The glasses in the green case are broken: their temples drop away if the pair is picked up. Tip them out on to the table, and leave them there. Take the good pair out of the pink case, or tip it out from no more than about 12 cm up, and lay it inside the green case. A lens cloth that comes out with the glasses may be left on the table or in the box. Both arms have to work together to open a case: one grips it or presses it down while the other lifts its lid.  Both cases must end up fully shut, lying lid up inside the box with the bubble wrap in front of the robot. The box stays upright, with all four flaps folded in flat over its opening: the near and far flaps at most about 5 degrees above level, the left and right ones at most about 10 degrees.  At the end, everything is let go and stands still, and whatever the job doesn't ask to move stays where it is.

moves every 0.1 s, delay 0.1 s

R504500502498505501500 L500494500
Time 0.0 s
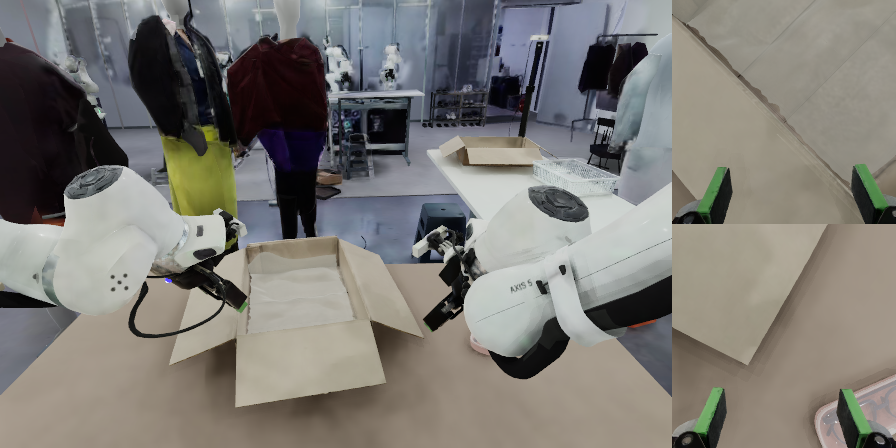C525 R549622390480586548579485560082e596510269 L447613394521586546583509445083e391509269

R509500504496509501500 L501488500500499498500
R518500508491518501500 L508483494500499496500
R524500511488525502500 L516482487500499495500
R527500514487527502500 L528480477500500494500
R525501514487527502500 L534477472500500494500
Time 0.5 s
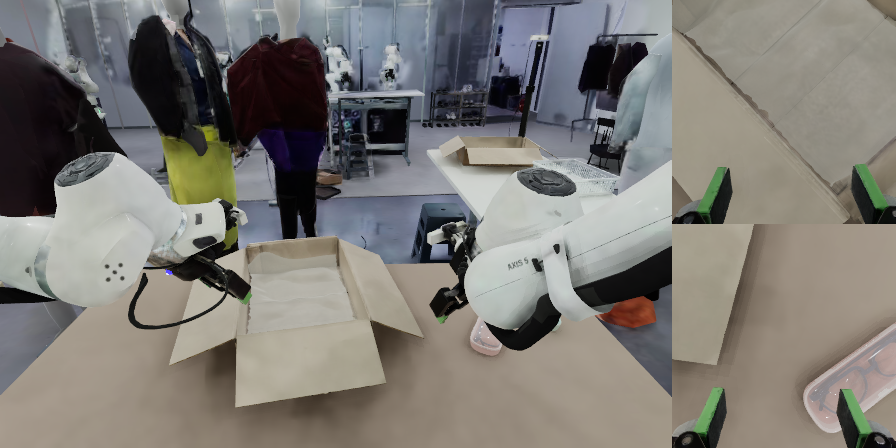C525 R560622394492592538596497528082e594510272 L453605389526584547584504446083e388510264

R524504512487527502500 L538482464499504495500
R525505513487528502500 L538488461499508498500
R525508512487528503500 L537494457499511499500
R524509512487527503500 L536495456499512500500
R522509512487527503500 L533497453499513500500
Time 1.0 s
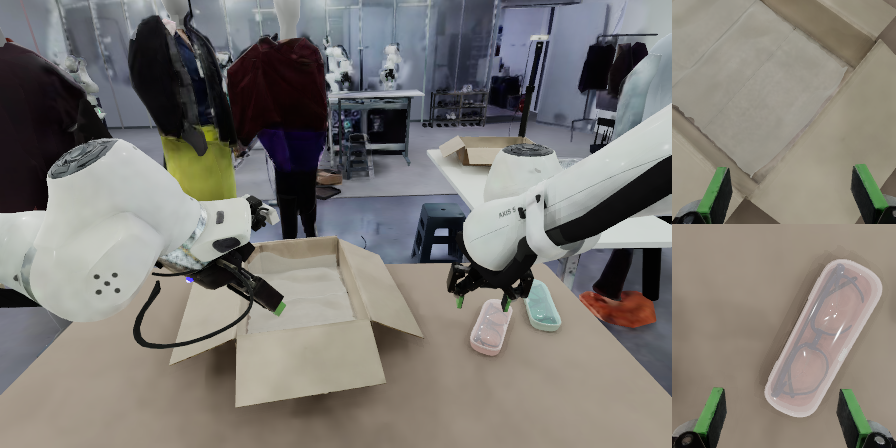C525 R574626399501599516597503475082e594511284 L473599368536584541575500434083e382513255

R522509511487527503500 L531498452499513500500
R516507509490519502500 L526499456499511499500
R510505507494512501500 L521499461500510499500
R502501502498506501500 L513500475500507500500
L508500484500504500500
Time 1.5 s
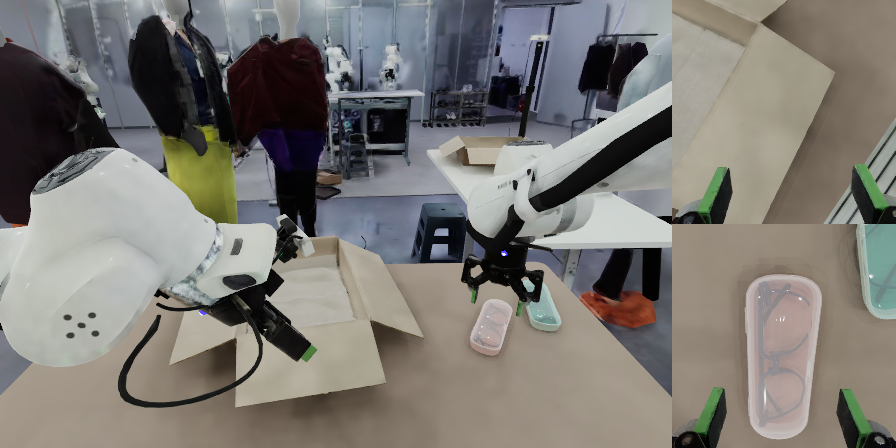C525 R581630403500600500584500446082e595514295 L486598347544584533560500420083e375515253

L503499495
L502499497
hold
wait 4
R500506501
R500513501
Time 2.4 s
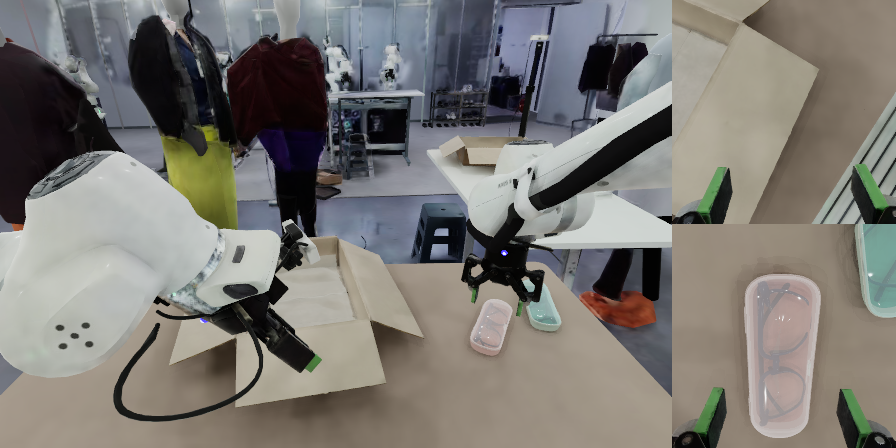C525 R581630403499600501584501446082e596514296 L487598346544584532559500419083e373515252

R500519501
R500519502
R501514502
R500511501
R500506501500500499460
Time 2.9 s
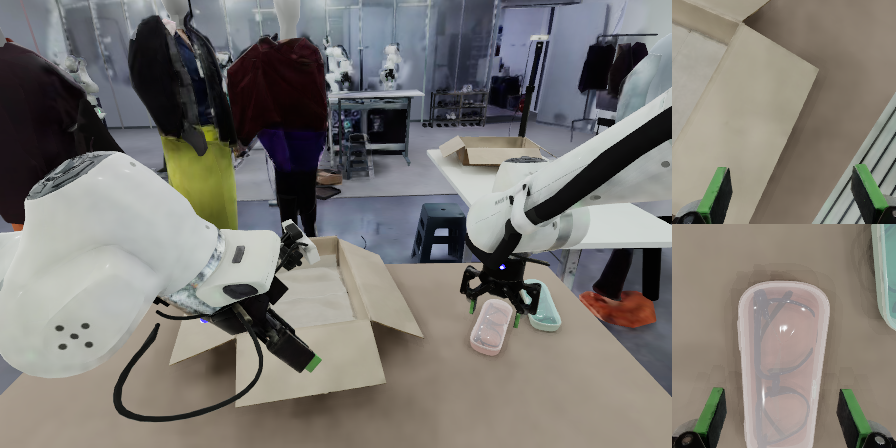C525 R581638403499600501584501446082e596515299 L487598346544584532559500419083e373515252

R500502501500500499460
R500500501500500499460
R500500501499500500460
R500500501499500500460
R500501501500500500460
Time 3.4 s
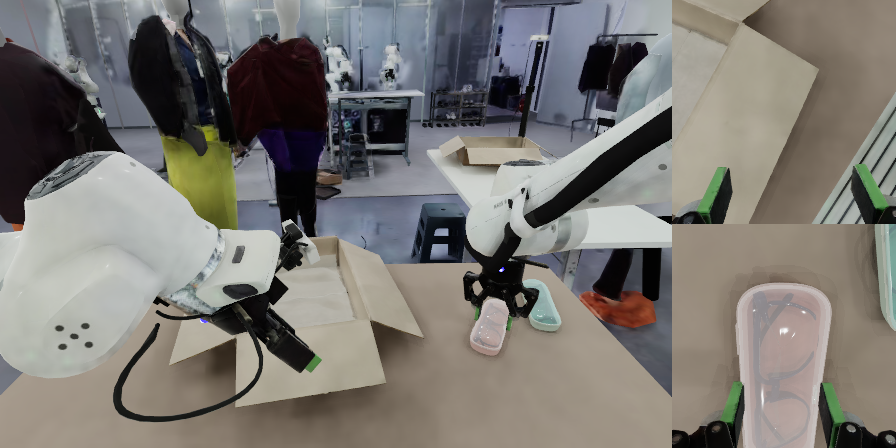C525 R581639403500600500584500446058e596515300 L487598346544584532559500419083e373515252

R500501500500500500460
R500501500500500500460
hold
R500494499 L507500499
R500488499 L514499497500502499500
R502473494496506505490 L532499494501505498500
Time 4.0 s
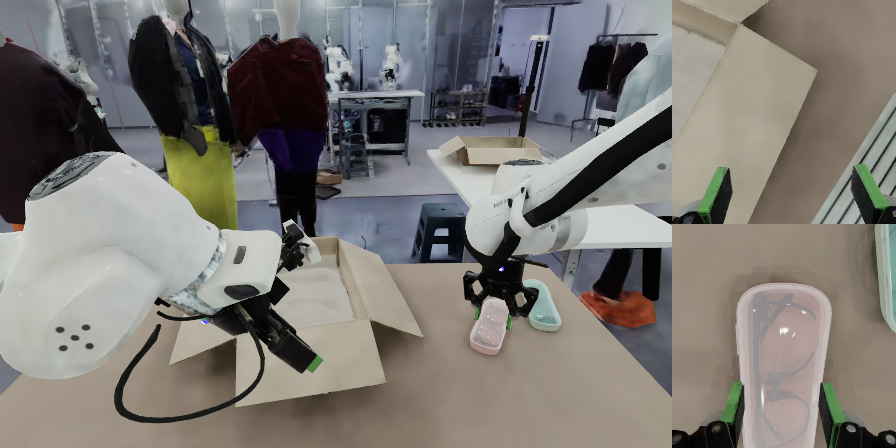C525 R581637403500600500584500446058e596515299 L490598345545584532558500419083e376514255

R503464490492511509490 L544499492502507497500
R509463480489513512490 L556499489502508496500
R510469472488515513490 L560498489502509495500
R514475458486518516490 L560499497503508494500
R518474452486520518490 L559501505503506494500
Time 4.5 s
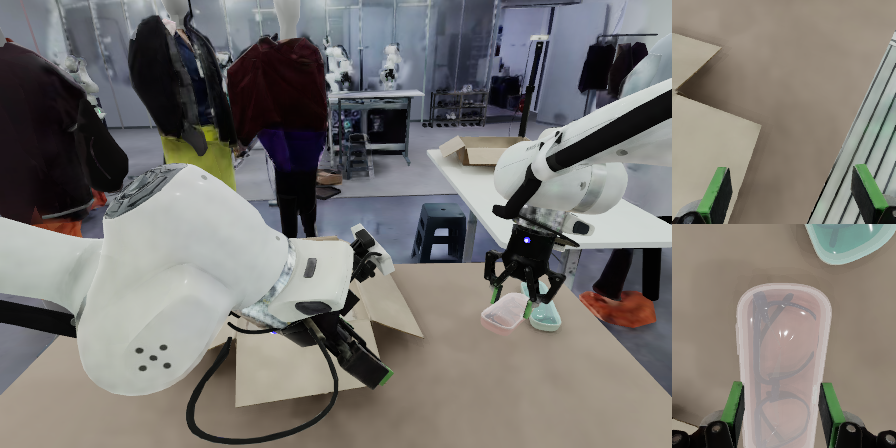C525 R586621391476596483565503424058e598513291 L517597339556578528546500411083e390510268

R518477453487518516490 L558503516504503493500
R515480459489515514490 L559503521504501492500
R506487474492510509490 L557505528504500492500
R505491485496507506490 L556506529504500492500
R500495494499503502490 L551504527503500492500
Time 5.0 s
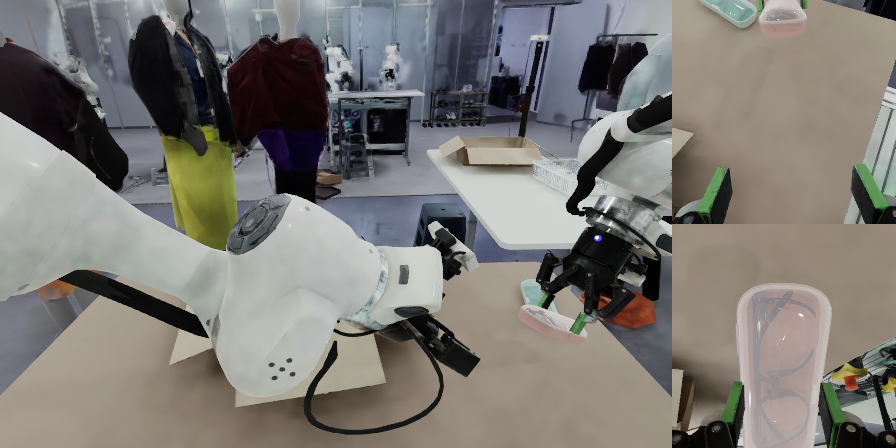C525 R593613373451584477544500410058e600511281 L547599350567567531543499410083e413512285

R499497497 L534504517503500495500
L537502517504500495500
L544503523504500493500
L553510530504500493500
L545516523503500496500
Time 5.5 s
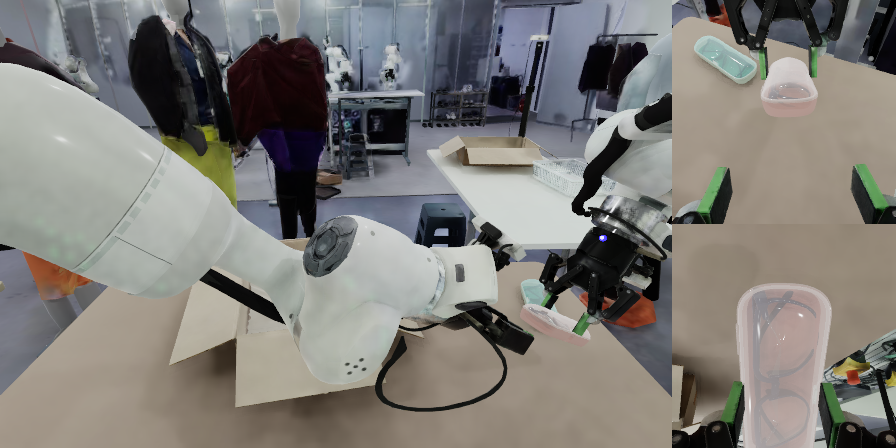C525 R593613372451584477543500410058e600510280 L569602361575556535543499410083e432522296

L534512516
L528513515
L527517516
L523515514
L517510509
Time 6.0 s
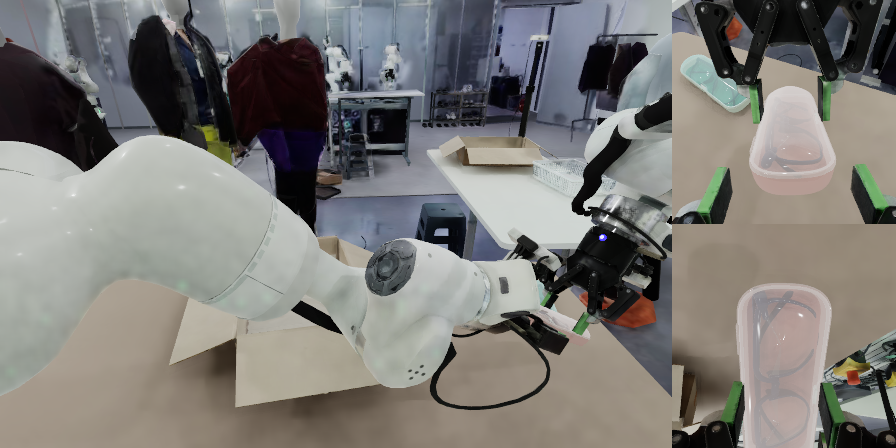C525 R593612372451584477543500410057e600510280 L584610368576555536543499410083e446533302

L507503505
L502502502
hold
hold
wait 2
L503506502500500500492
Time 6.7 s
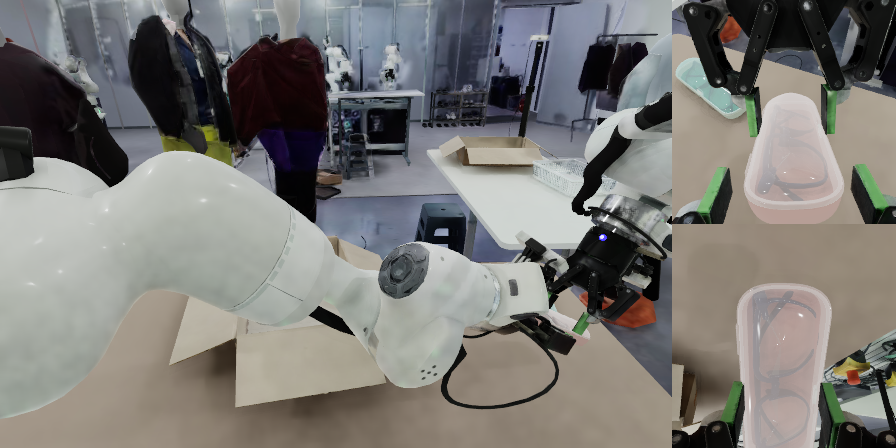C525 R593612372451584477543500410057e600510280 L586610369576555536543500410083e449537304

L505511502500500500492
L505508502500500500460
L503502501500500499460
L501497500500500500460
L500499500500500500460
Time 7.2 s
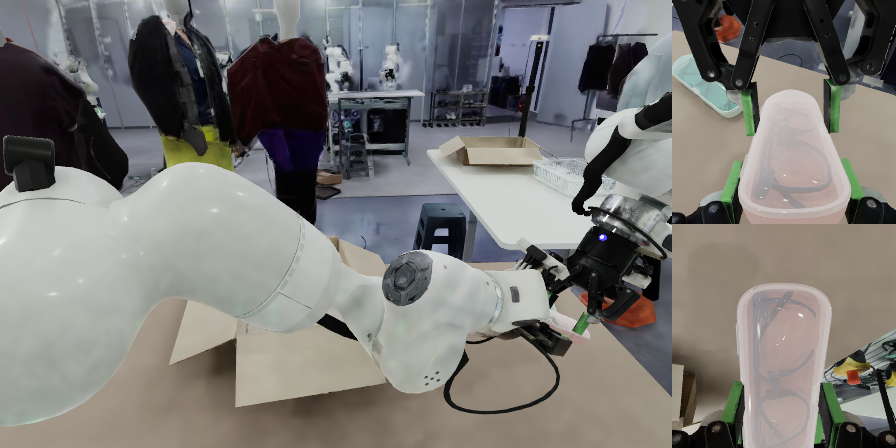C525 R593612372451584477543501410057e600510280 L587613369576555536543499410058e450539304

L500500501500500500460
L500500501500500500460
R501499500498498499490 L500500501503502501460
R502498500496497498490 L500500501505503502490
R503496500492494497490 L500500501509506504490
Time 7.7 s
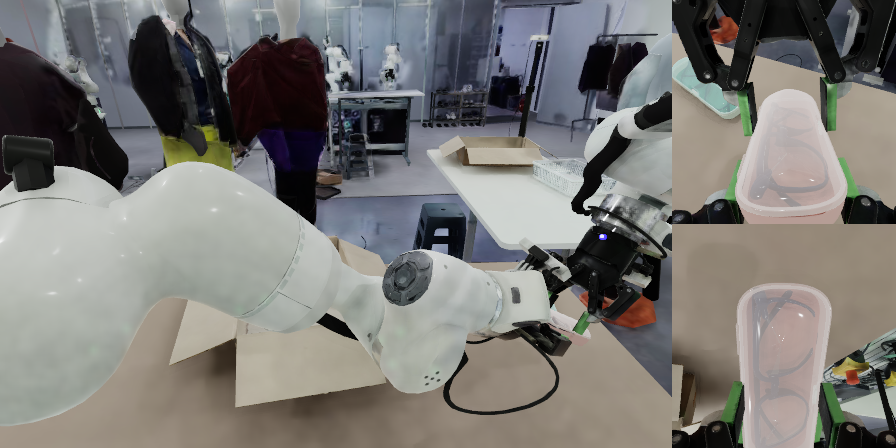C525 R593612372452584474544498410057e601511282 L587613369576555536541503409058e450538304

R504494500490493496490 L500500501512508506490
R505493500489492495490 L500499501513509506490
R505492500489492495490 L500499501513509506490
R506493499488492494490 L501499501514510506490
R505493500488492494490 L501499501514510507490
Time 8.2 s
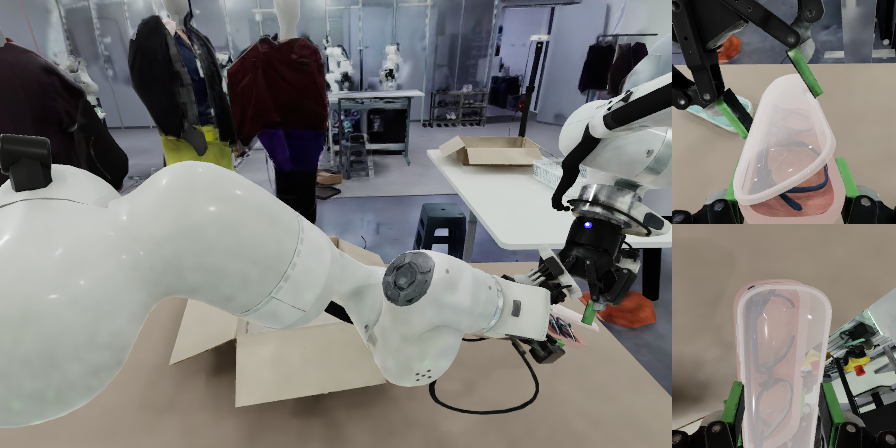C525 R596609371464581453555477420058e602513293 L587613369575555536522530407058e450538304

R505494500489493495490 L501499501512508506490
R504495500491494496490 L501499501511507505490
R502498500495497498515 L501500500506504502490
R501499502499500499515
R500500501500501500515
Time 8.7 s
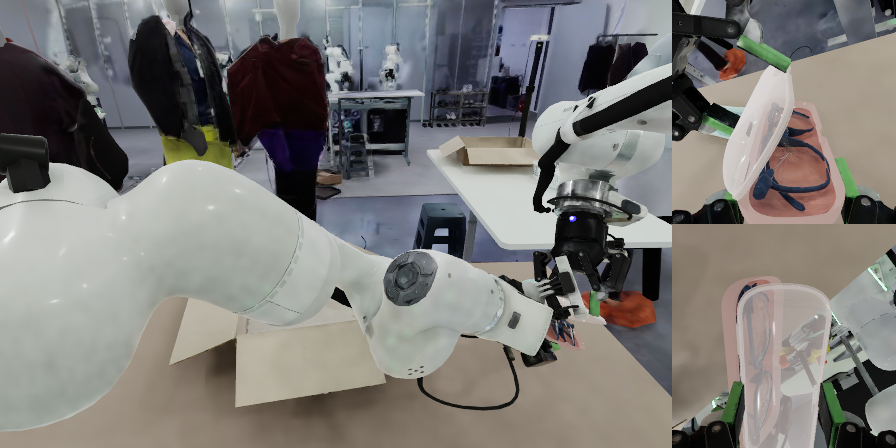C525 R597607371473576440560465428063e602516302 L587613369575555536511544411058e450538304

R500500500500500500509
R501499502 L501499499495497497490
R502497505500499499500 L501499499490493495490
R505493507505503501500 L500500500488492494490
R507491507510507504500 L500501499488492495490
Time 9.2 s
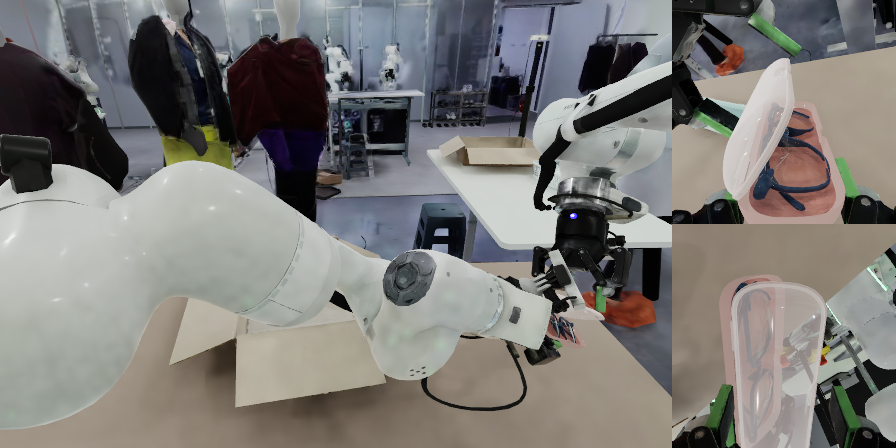C525 R598605373472577442560466427072e602516300 L587613369576555536521532408058e450539304

R508489506513510506500 L499501499488492495490
R506490505513509506500 L500500500488491495490
R503494505511507504500 L500500499489492494490
R504496502508506503500 L500500499489492494490
R506498493506504503460 L499500499488492494490
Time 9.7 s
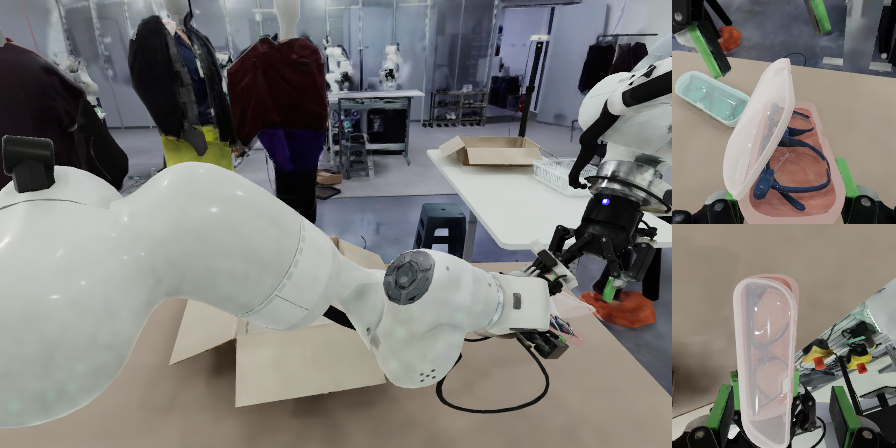C525 R601600375458584464549488414072e602512289 L587613369576554536538508408058e450539304

R508500486505503502460 L499500499488492495490
R508501484503502501464 L499500499488492495490
R505500488502501501473 L500500499488491495490
R497508496501500501484 L500500499489492494490
R491517500500500500493 L500500499489492494490
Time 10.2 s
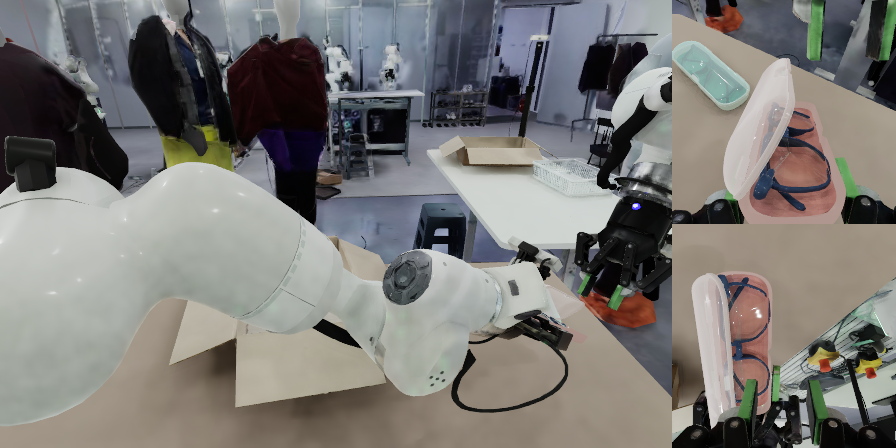C525 R604600369455584469547493412032e602511282 L587613369575555536552484416058e450539304

R485517509498499499500 L500500499489492494490
R484512518497498498500 L499501500488492495490
R484509525501501500500 L500500499493495497490
R485509523505504502500
R488508516506505503500
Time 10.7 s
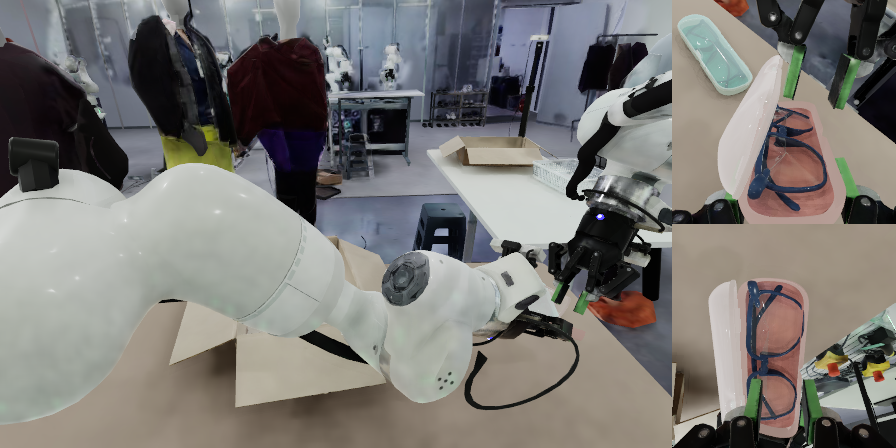C525 R595607377454584471546494412033e602512287 L587613370575555536559468426058e450539304

R489506513505503502500 L501499498
R494504508503501501500
R498502504
hold
hold
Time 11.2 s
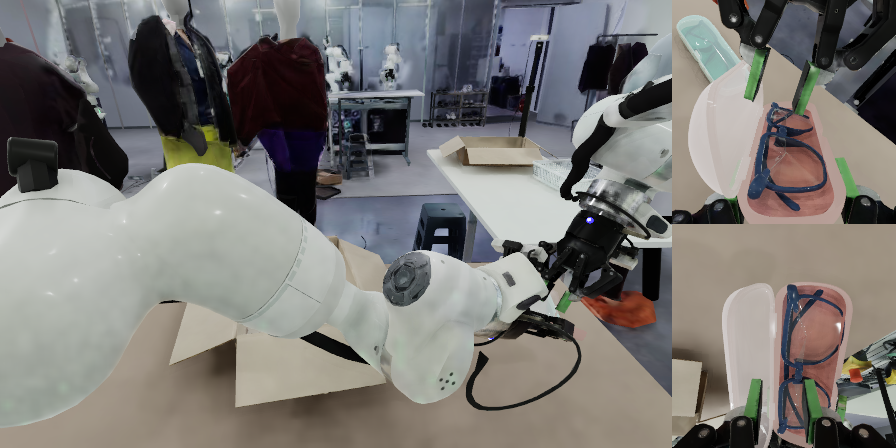C525 R593609380452584475545499410033e601512286 L587613369576555536559468425058e450539304

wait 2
R501503496500501500500
R501506490499502499500
R500510485
R498511486
R497511490
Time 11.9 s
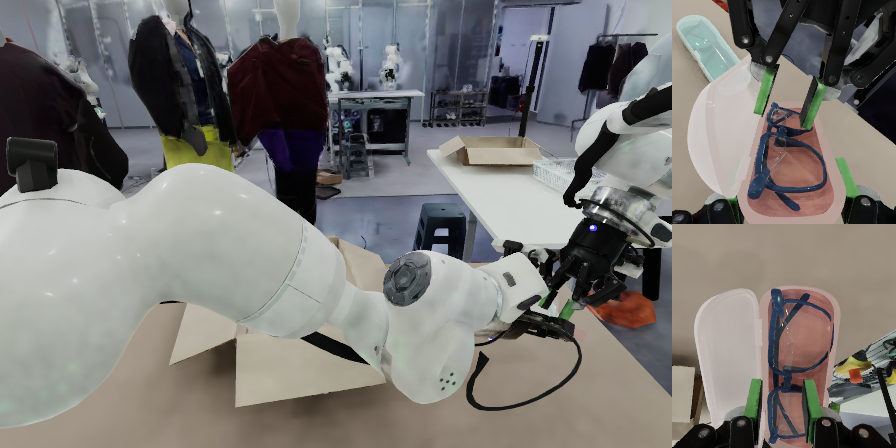C525 R593612375452584475543498410033e601511285 L587613369575555536559468425058e450539304

R496510494
R497505497
R499502498
R500500498500501500467
R500500498500501500467
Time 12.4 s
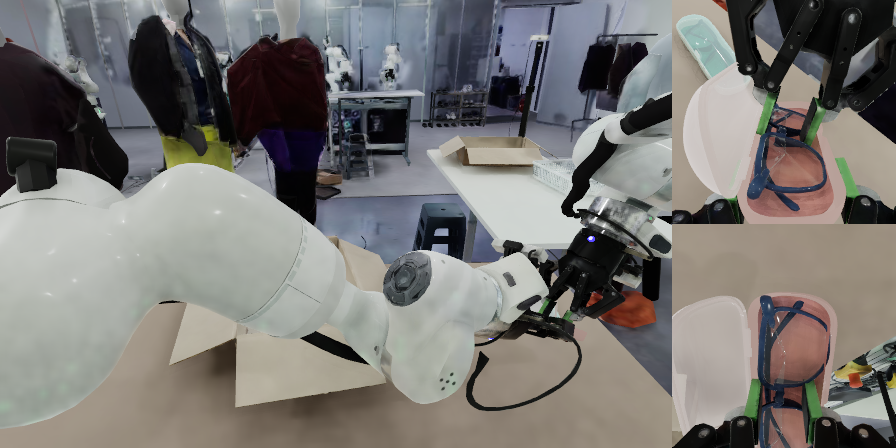C525 R592615374452584475543498410029e601511283 L587613369575555536559468425058e450539304

R500500499500500500470
R500500499500500500474
R500500499500500500474
R500501499500500500474
R503495501
R507488503
R513479505
R515474506
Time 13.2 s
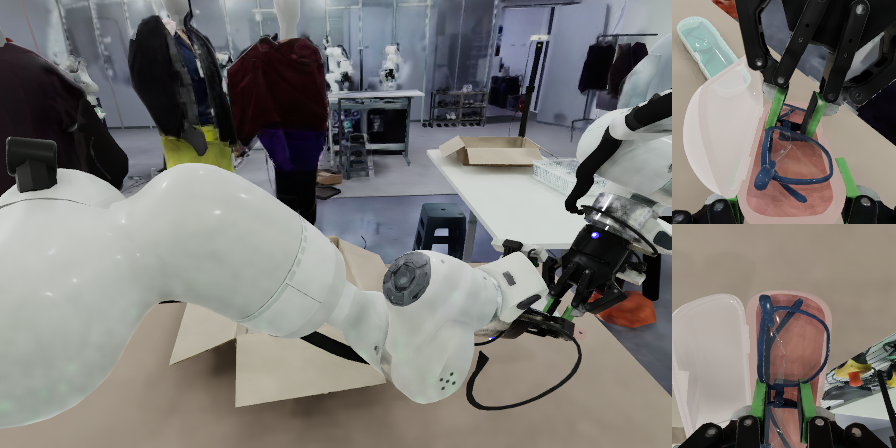C525 R594611375452585476542499409025e601511282 L588613369576554536558468425058e450539304

R522468501502502501490 L498503501
R526463499505504502490
R523468501506504503490 L501500498503502501490
R515476508506504503490 L500500499505504502490
R503492528505504503490 L500500500507505504490
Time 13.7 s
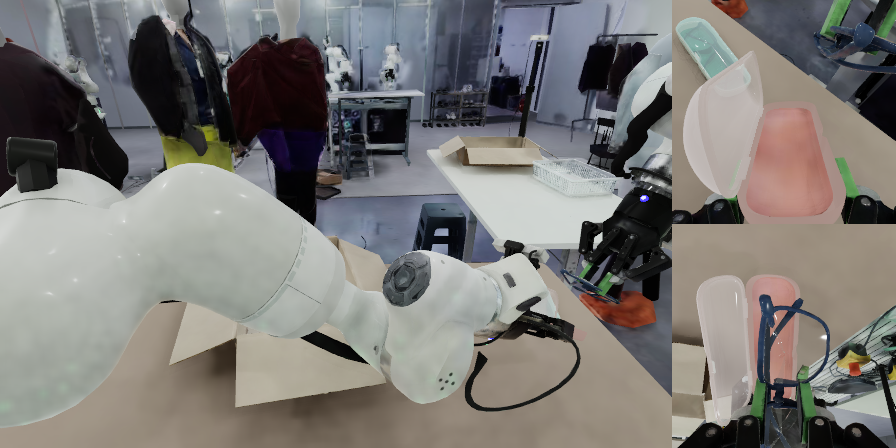C525 R605595376449584485537506407025e602511279 L587613369576555536557472423058e450539304

R499498541506504503490 L499500501509507505490
R494502553507504504490 L500500500510507505490
R493502557507504504490 L500499500509507504490
R491508551509499500490 L500500501509506504490
R489515543510493497490 L500500500509506504490
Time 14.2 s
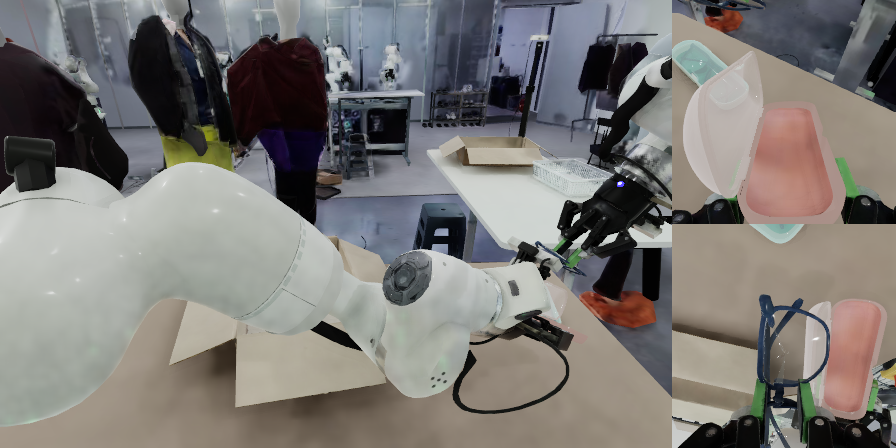C525 R603596401444583499532520408025e604513291 L587613369576555536548491413058e450539304

R482528540514486493490 L500500500507505503490
R481537541517481490490 L500500500505504502490
R479543543517479488490 L499500501502502501490
R479542543517478488490
R481538542517479489490
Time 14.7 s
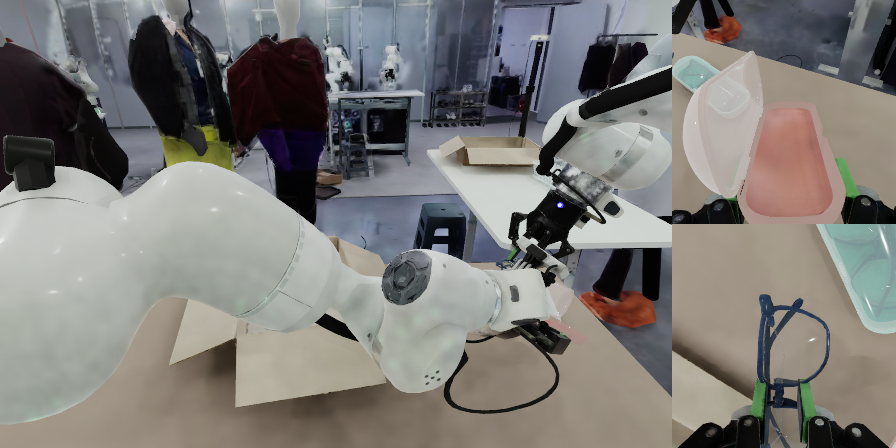C525 R592616422459591507567535434025e602518305 L587613369576555536543499410058e450539305

R482537539517480490490
R487535528512486492490
R492533520508492495490
R499529509504496498490
R500527504
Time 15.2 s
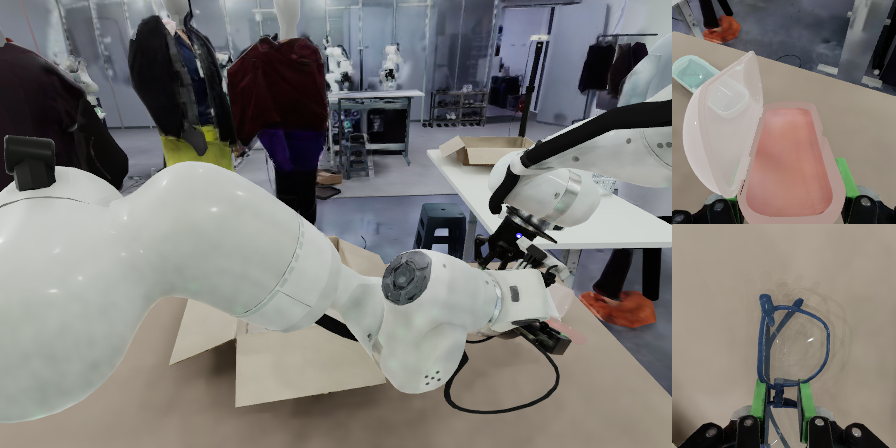C525 R586634434468593516584536458025e600524316 L587613369576555536543499410058e450539305

R500520501
R500512503
R499503502
R499500502
R499498502500501500514
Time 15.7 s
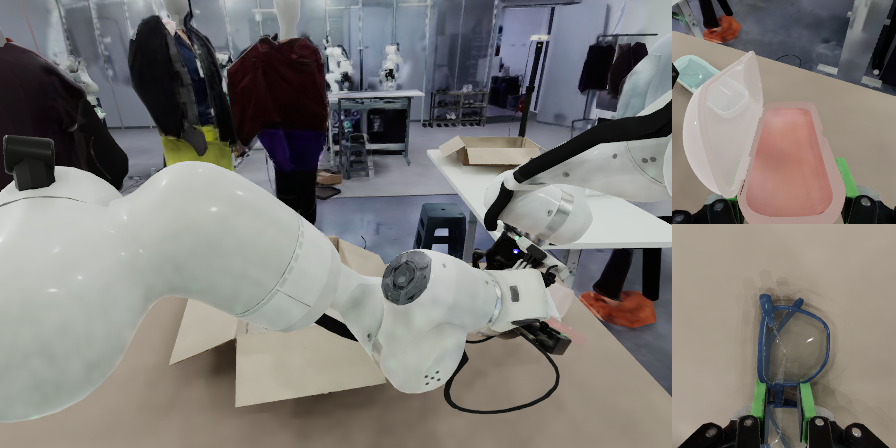C525 R586641434468593516584536459025e600526319 L587613369576555535543499410058e450538305

R500498502500501500509
R500498502501500500509
R500498501
R500498501496499502500
R500498500492497504500
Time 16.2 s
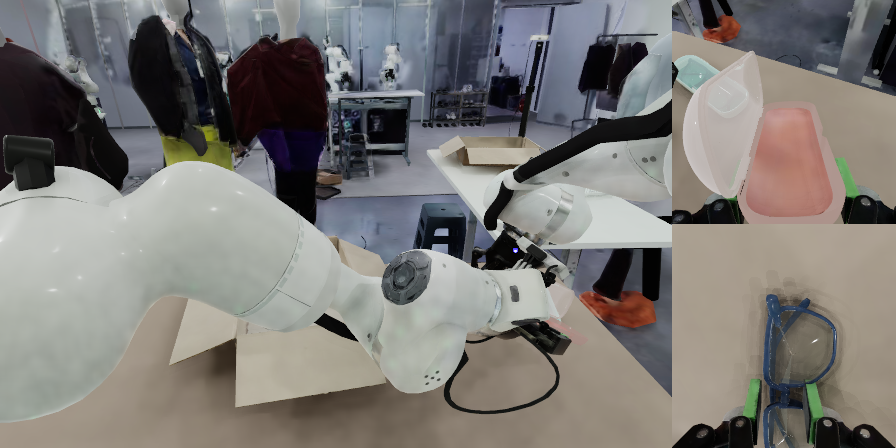C525 R586640434467593515583536458034e601528321 L587613369576555535543499410058e450538305

R501497502485493508500
R502498502481491510500
R502499504484493508500
R501499505489495505500
R499496501495498502500
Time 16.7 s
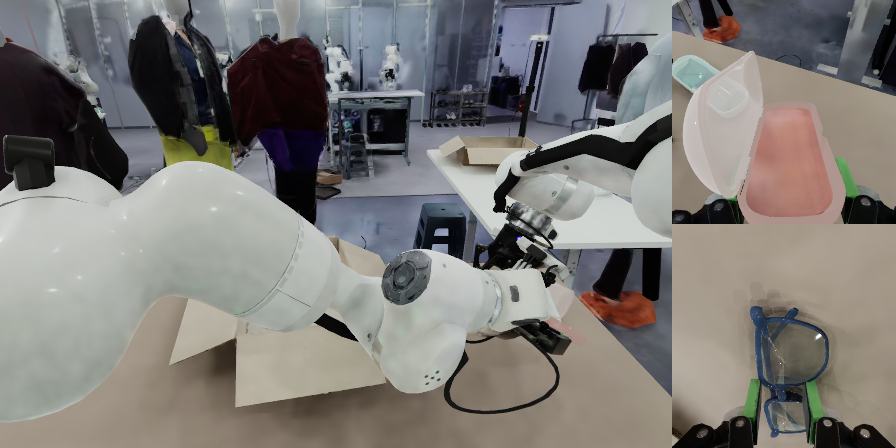C525 R586640434455588486583536458034e605538331 L587613369576555535543499410058e450538305

R501493502
R507490502
R507487502
R507487503
R506489502
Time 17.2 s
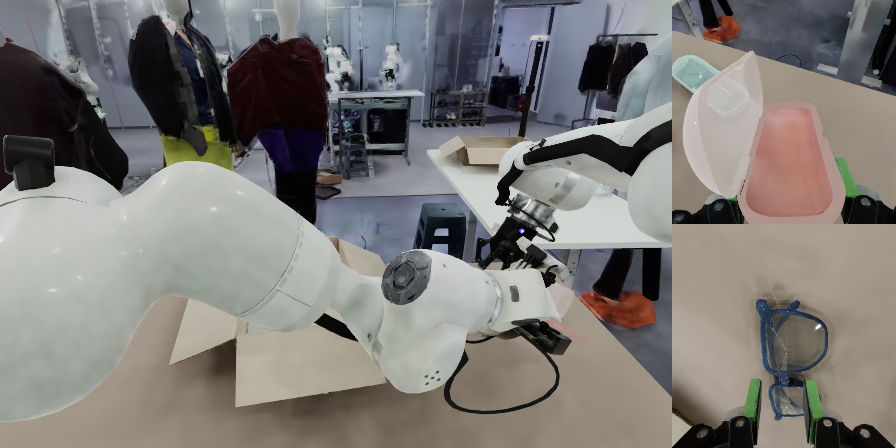C525 R588634435454587485583537458034e606540332 L587613369576555535543499410058e450538305

R503495500
R502498500
hold
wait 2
R501494499499501499500
R501488499499503498500
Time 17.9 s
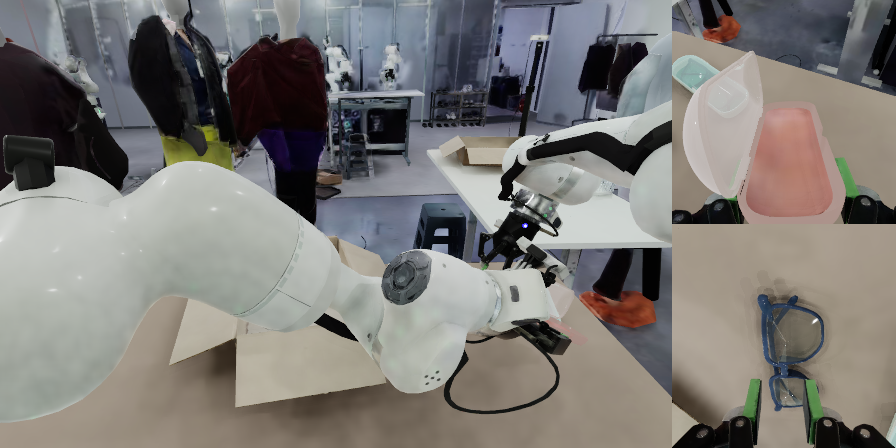C525 R589632435454588485583536457034e606538330 L587613369576555535543499410058e450538305

R504478489498506497540
R507474478497508496540
R511466465496510495540
R512461461496513494536
R511461457496514494527
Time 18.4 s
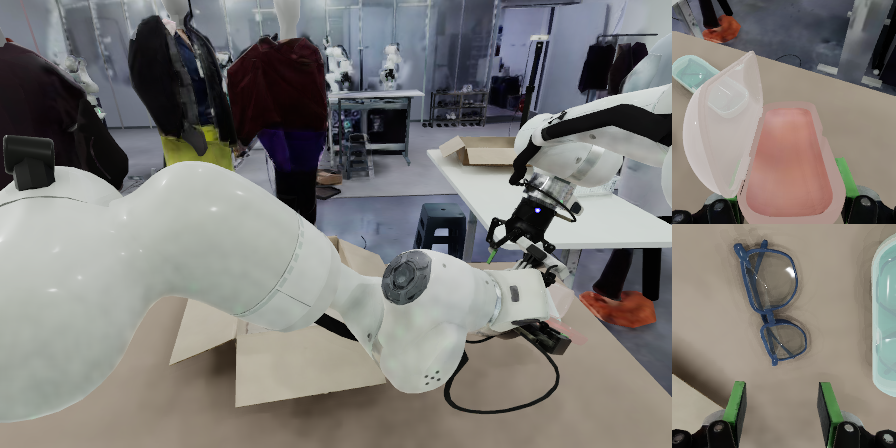C525 R594616423459590487577526441065e605527318 L587613369576555535543499410058e450538305

R509465457495514494518
R506474457495513493508
R504479458495513493500
R501484457495514494500
R501486458496514494500
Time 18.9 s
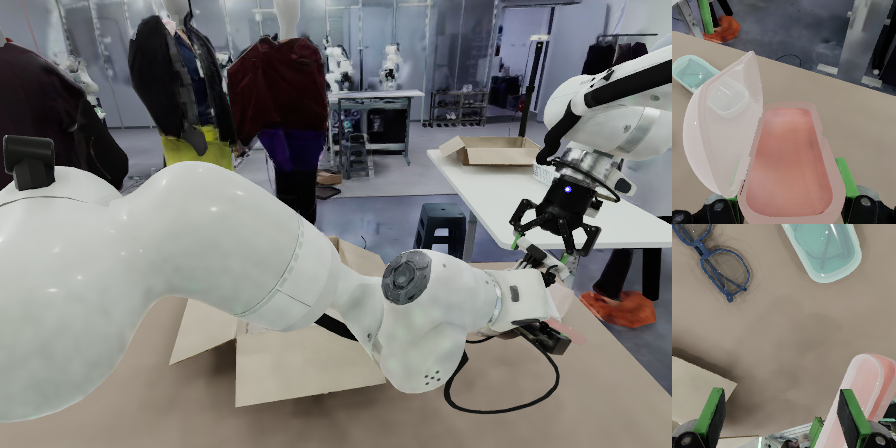C525 R597601401466593487560512421083e601514294 L587613369576555535543499410058e450538305

R501488458496513493500
R500487458496513493500
R499493468497510495500
R497499477498507496500
R492513488501503494500
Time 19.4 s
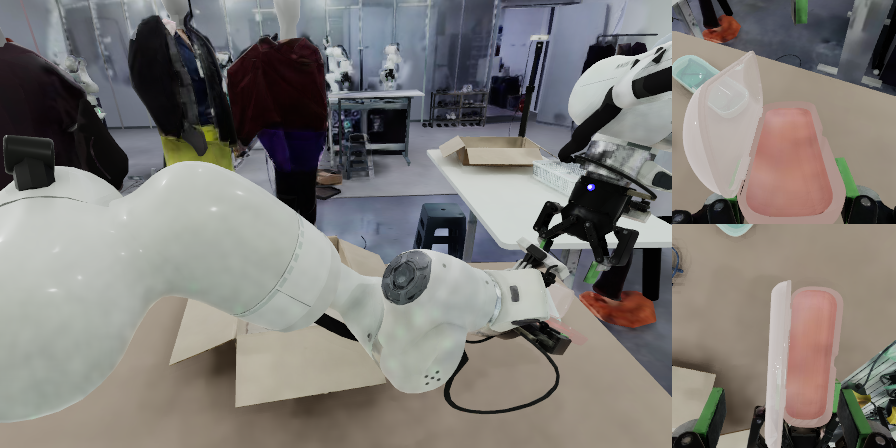C525 R597596382473595487544500410083e599510275 L587613369576555535543499410058e450538305

R489521493503501493500
R493519489503500495500
R501511485502500497500
R511502478
R513500472
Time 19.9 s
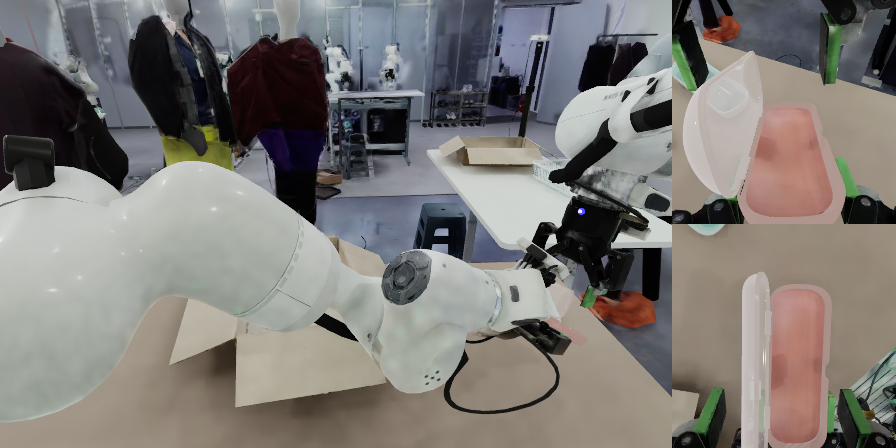C525 R595603375481598491543500410083e597510266 L587613369576555535543499410058e450538305

R512504470
R508509470 L500499502
R502513477 L500499502
R498514483 L501498500
R496512491 L501499499
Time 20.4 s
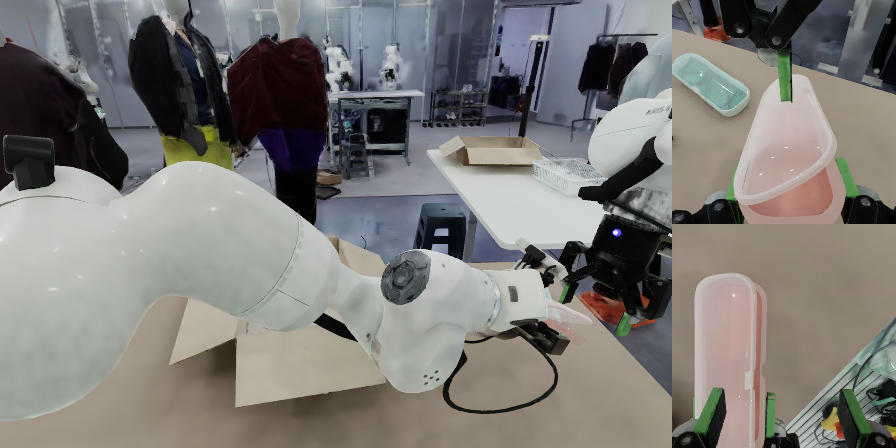C525 R599607362481598491543500410083e596511255 L587613369576555536543499410058e450538305

R495511495
R496505499
R497502500
R499496503
R501493506
